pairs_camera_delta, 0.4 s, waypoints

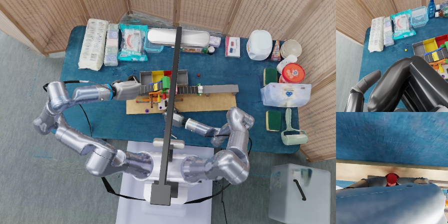R 22 -16 1334, 1 -47 88, -100 8 5, 19, tips -10 101 115, -23 125 133, -28 81 85, -45 82 78, -63 85 73. L -175 -118 985, -27 -39 88, 92 18 36, 38, tips -4 89 125, 14 127 148, 16 84 79, 34 89 74, 51 87 66. Camera 1304, 0 -29 -96

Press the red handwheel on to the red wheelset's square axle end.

R: position x=-3 y=+0 z=+0 rotation rx=+0.0 ry=+0.0 rz=+0.1 grip=-19 thumb thumb_x=+0 thumb_y=+0 thumb_z=+0 index index_x=+0 index_y=+0 index_z=+0 | L: position x=+0 y=+0 z=+0 rotation rx=+0.0 ry=-0.1 rz=+0.0 grip=+5 thumb thumb_x=+0 thumb_y=+0 thumb_z=-1 index index_x=+0 index_y=+0 index_z=+0 middle middle_x=+0 middle_y=+0 middle_z=+0 little little_x=+0 little_y=+0 little_z=+0
